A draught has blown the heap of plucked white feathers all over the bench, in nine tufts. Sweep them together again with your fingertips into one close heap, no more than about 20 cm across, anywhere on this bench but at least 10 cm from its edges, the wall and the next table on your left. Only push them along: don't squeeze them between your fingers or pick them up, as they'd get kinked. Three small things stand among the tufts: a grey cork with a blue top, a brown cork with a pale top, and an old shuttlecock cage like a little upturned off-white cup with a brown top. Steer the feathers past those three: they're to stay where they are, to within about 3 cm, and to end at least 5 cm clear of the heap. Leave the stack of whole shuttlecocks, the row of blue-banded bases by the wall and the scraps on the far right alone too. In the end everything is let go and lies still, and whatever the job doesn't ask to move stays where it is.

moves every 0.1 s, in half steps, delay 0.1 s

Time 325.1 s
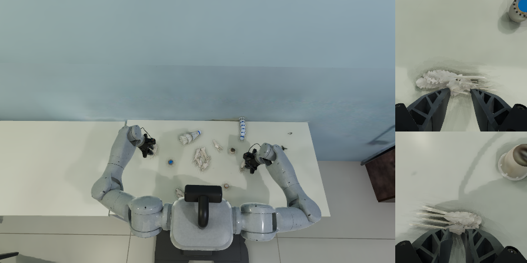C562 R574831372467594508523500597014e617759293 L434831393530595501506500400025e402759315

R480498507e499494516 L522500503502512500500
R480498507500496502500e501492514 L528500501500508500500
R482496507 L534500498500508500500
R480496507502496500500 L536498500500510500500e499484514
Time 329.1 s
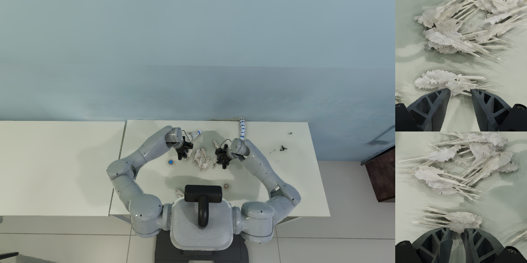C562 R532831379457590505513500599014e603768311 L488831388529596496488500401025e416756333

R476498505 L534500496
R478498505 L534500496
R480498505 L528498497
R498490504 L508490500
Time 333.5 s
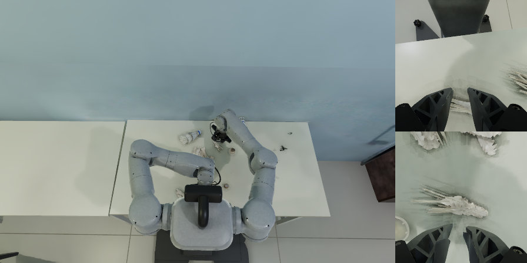C562 R537825411497600497431500573020e577747345 L511825322496595470401500514019e438740351

hold
hold
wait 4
R496510498 L500512500
R494522496 L500524500
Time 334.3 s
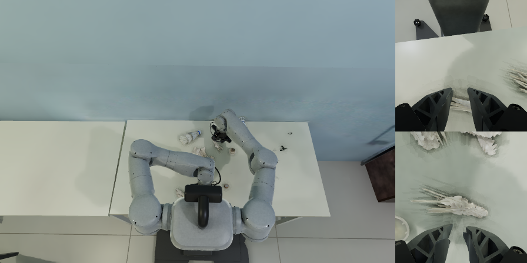C562 R537825411497600497431500573020e577747345 L511825322496595470401500514019e438739351

R494532492 L498530498
R496530492 L498526498e512492505
R493518490e500492504 L501516510504498500500e510482507
R491508488e504484504 L499506526508494502500
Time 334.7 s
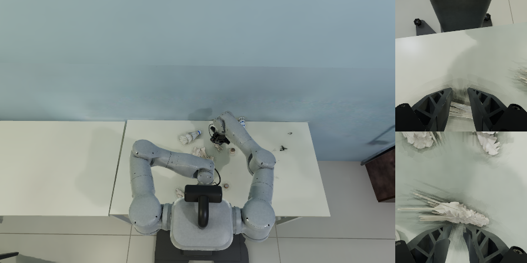C562 R535830410496600497431500573020e575748345 L511830322497595470401501513019e440740352

R495498490498498500500 L502502532508490500500
R491498490 L504500534508490500500
R491500488 L504500534508490500500
R489500487 L504500534508492500500
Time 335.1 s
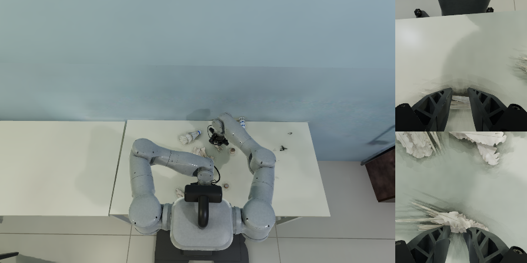C562 R534831409496600496431500572020e575746345 L511831327498597474400500508019e440738352

R491502484 L504500534508492500500e500484504
R493502488e504486504 L503498526508494500500e502484504
R495502488496500502500e504482506 L499500524506494500500
R498498492 L499500526506494500500
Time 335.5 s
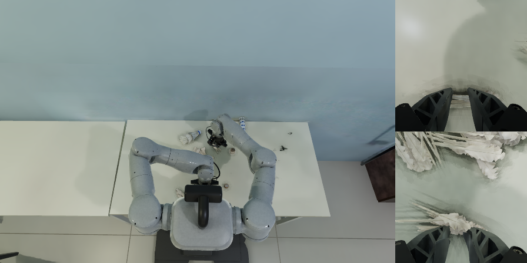C562 R531831406495600495431500572020e576746345 L513830333499598480400500503019e440736353

R494500492498498502500 L498500534508494500500
R489500489 L498500534508494500500
R489500487498496502500 L498500534508492502500
R489502487496496504500 L500500534508492502500
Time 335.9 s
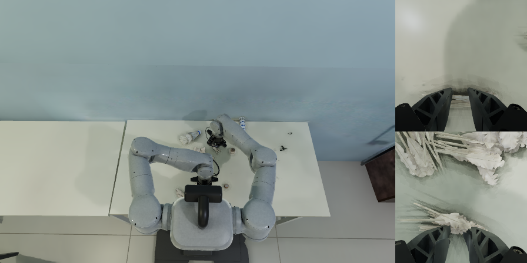C562 R530830404494600495430500571020e577744346 L512831339500599484400500499019e439735353

R489502487496496504500e500488504 L500500534508494500500
R489502487e500484506 L500500534508494500500
R498500494 L499500524506496500500
R496500492498498500500 L499500526508498500500
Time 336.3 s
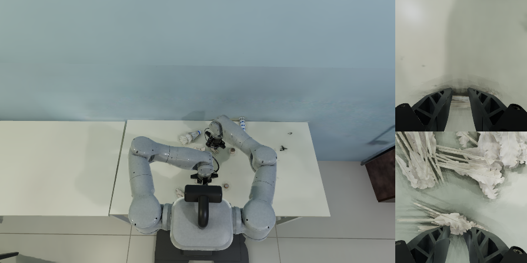C562 R527831402492599493429499570020e577743346 L512831344500599488400500495019e439734353

R491500488496498502500 L498500530508498500500
R489500487 L496500534508498502500
R489500487496498502500 L496500532508498502500
R489500485 L498500532508498500500
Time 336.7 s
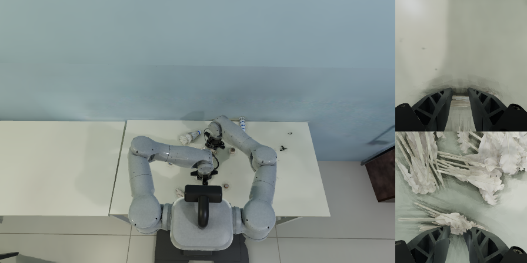C562 R526831401492599492428500569020e577742346 L512831350500600494400500493019e439733353

R487500485496498504500e500488504 L498500532508498500500
R487500485e500486504 L496500532508498502500
R495500490498498500500 L496500532508498502500
R494500492 L497500522
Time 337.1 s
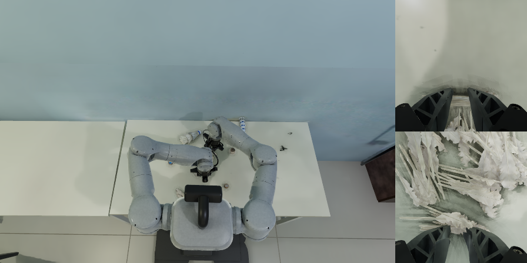C562 R524831398490599489427500568020e577741347 L512831356500600499400500492019e439732353

R493500490 L497500522504500500500
R489500489496500502500 L497500528506500502500
R489500487 L496500534508500502500
R493500490 L497500522506500500500
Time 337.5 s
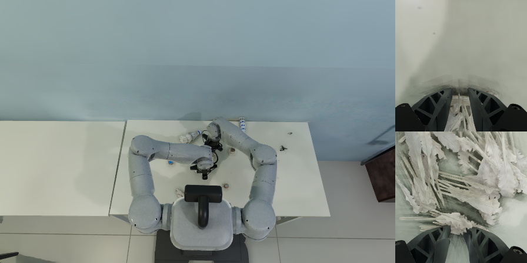C562 R522831397489599488427500568020e577741347 L511831361500600502400500492019e440732353

R500492498 L498492502
R508486506e504478504 L499484490
R522456501502506498500e526458501 L489456479496506502500
R540430494505510490500 L478430471492512504500
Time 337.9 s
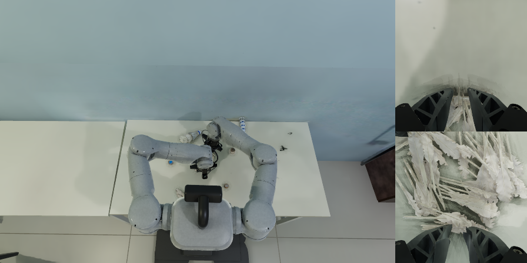C562 R521829396488598487427500568020e577740347 L511829362500600504400500492019e439731353

R563420479509518485540 L460422456486522505505
R582426468513524481540 L443426437480530505505
R596430461513528477540 L432430429480532505500e447436479
R592430461513528477526e568432460 L434430429482532505500e453430476
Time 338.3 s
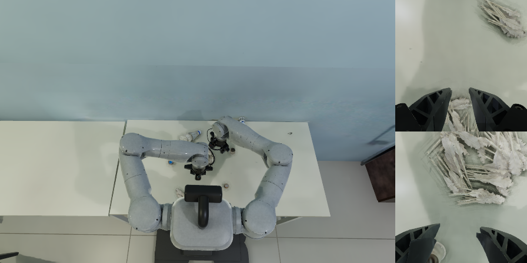C562 R536814392499600496439503579058e591728343 L501814350495600492401496509023e431721351

R590428463513528479514e562430457 L432430431486534505500
R594426463515528481505 L432430431486536505500
R557454477509516489500 L460458458492522502500
R518486491 L489486491498506500500e493474490
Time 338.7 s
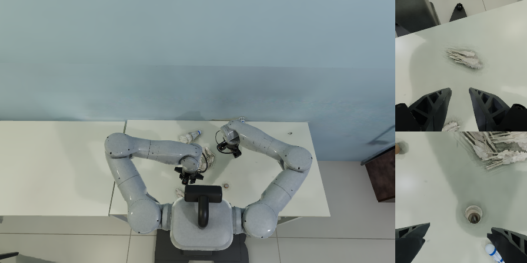C562 R553801385513599504457503590078e602717335 L489801337489598482405495532023e422711346

Le502482498
hold
hold
hold
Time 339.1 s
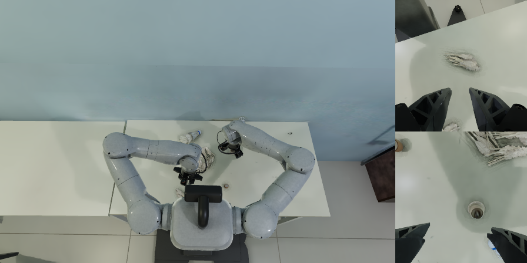C562 R555800384514599504457502590078e604716334 L488800336489598482406495534023e421708345

hold
L496508496500502500500e494508498
L487526489498510500500e488532499
L477550475492518498500e478562497
L468570460488524499500e472586493
L461582450488528501500e469598486
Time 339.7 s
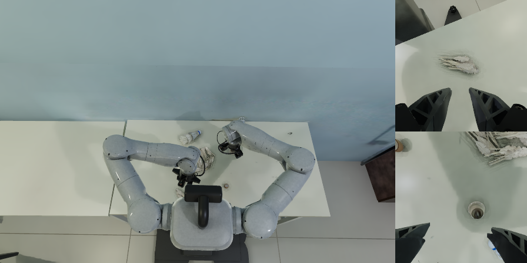C562 R554800384514599504457502590078e604716334 L486805335487597482409496540023e419714345

L461582444488528501500e471598478
L463574444488524501500e472588469
L469558450490518501500e476568469
L482536463494510498500e485542479
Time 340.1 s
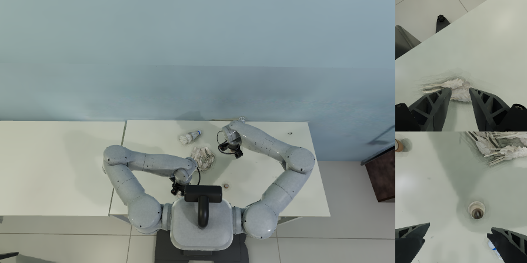C562 R554800384514599504457502590078e604716334 L477822326482596478419498559023e413734341

L493514482e491516490
L500502494
hold
hold
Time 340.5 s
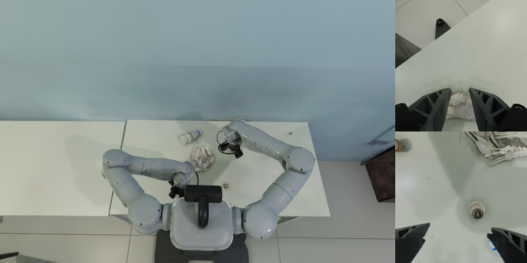C562 R555800384514599504457502590078e604716334 L475825323482596477421500561023e412738338

hold
L500512498
L500524498
L498530498e517490515
L500524498e521480521
L503512516502496502500
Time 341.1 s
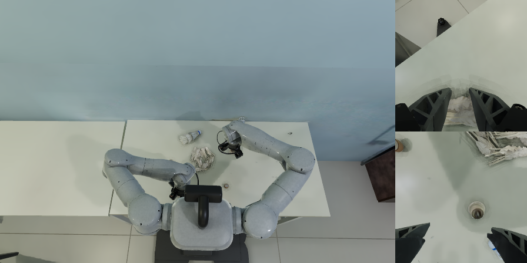C562 R555800384514599504457502590078e604716334 L476830322483596476421501561023e413738339

L511504523504490500500
L517500527504488500500
L519500527504488498500e519476517
L520500529504488498500e519474519
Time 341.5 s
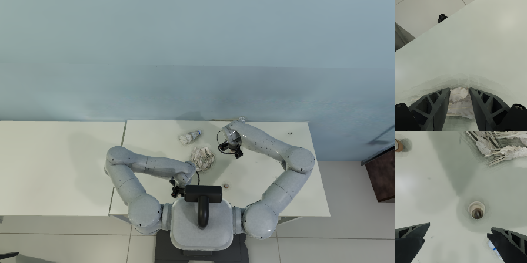C562 R555800384514599504457502590078e604716334 L478831325485596477417500556023e415736341

L514500529504488500500
L513500521502490500500
L513500523504492498500
L515500527504492498500
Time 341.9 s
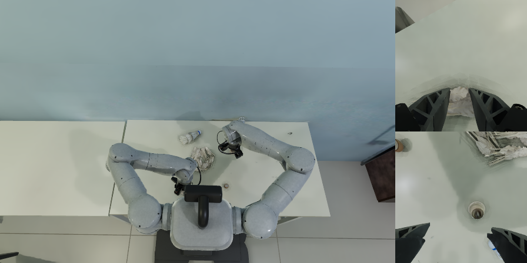C562 R555800384514599504457502590078e604716334 L481831330487597478413500550023e418733344

L516500531504492498500e515484511
L516498531504492500500e517482513
L510498534504494500500
L512500529504494500500
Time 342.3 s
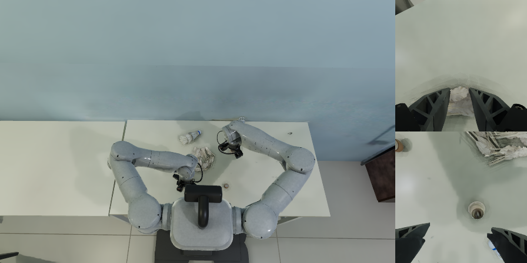C562 R555800384514599504457502590078e604716334 L484831335490597479411500546023e420731345

L516500529504492498500
L516500529504492498500
L511500521502494500500
L511500521
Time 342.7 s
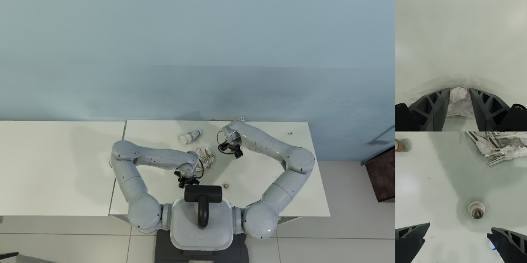C562 R555800384514599504457502590078e604716334 L487831340491598481409500542023e421731346

L511500525502498498500
L512498531
L512498531504498500500
L514500531504498500500
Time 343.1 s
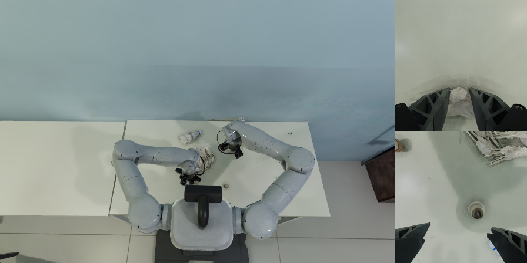C562 R555800384514599504457502590078e604716334 L488831344492598482409500541023e423731347

L514500529504498498500
L514498531
L514498531504498498500
L511500521
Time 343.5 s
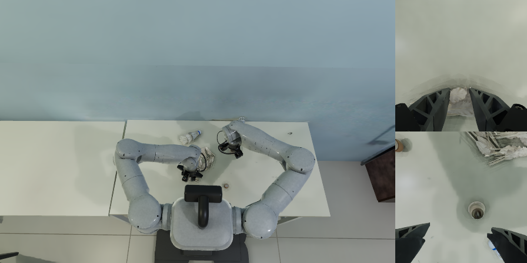C562 R555800384514599504457502590078e604716334 L491831350493598484408500540023e425731348

L509500522
L511500527504500500500
L514500531
L514498529504500498500
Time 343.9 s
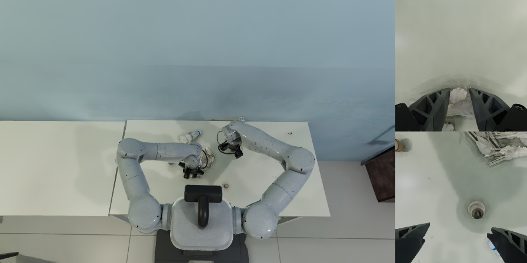C562 R555800384514599504457502590078e604716334 L493831355494599486408500539023e427731349

L512498531
L512500531504498498500
L514500531
L514500529
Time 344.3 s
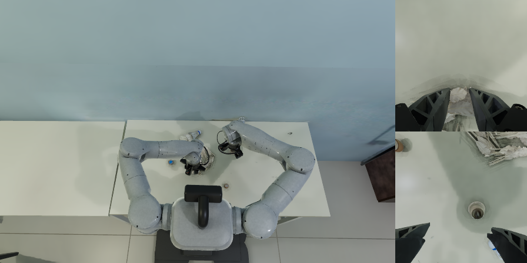C562 R555800384514599504457502590078e604716334 L495831361495599488408500539023e429731350

L509500522502500500500
L509500520
L511500523504500498500
L511500523
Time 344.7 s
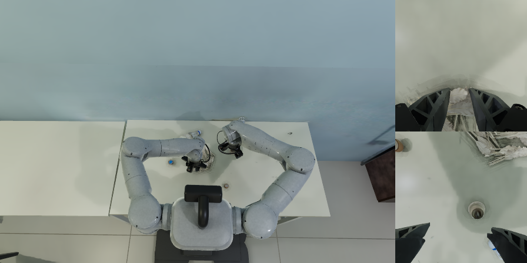C562 R555800384514599504457502590078e604716334 L497831365495599489408500539023e431731351

L502492504
L497484490
L482454491504494502500
L466430500510488501500
